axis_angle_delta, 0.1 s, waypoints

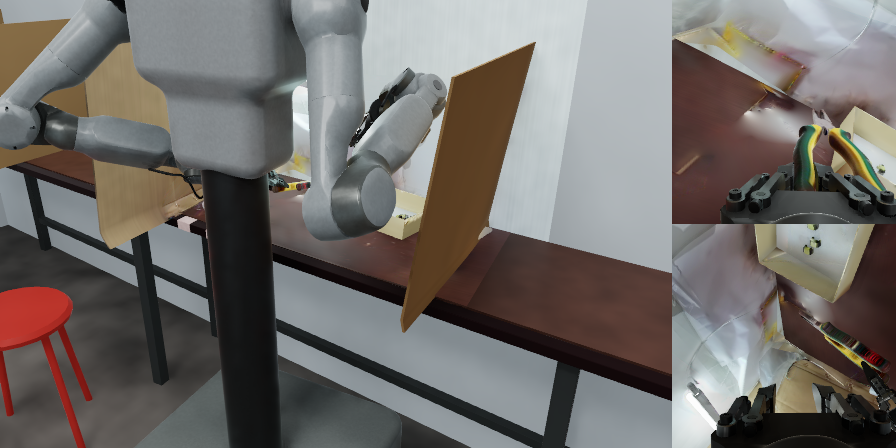R 332 -85 244, 52 73 -45, -78 18 -60, 37. L 319 102 91, 86 -22 -46, 1 -89 45, 20. Camera -869 -678 604, 81 43 -40, 47 -89 0

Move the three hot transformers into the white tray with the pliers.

right position: -0.1 0.1 0.0; rotation: -0.11 0.51 0.85 0.8; gripper: 3.8
left position: 0.2 0.7 -3.5; rotation: 0.96 -0.21 -0.17 14.6; gripper: 0.0
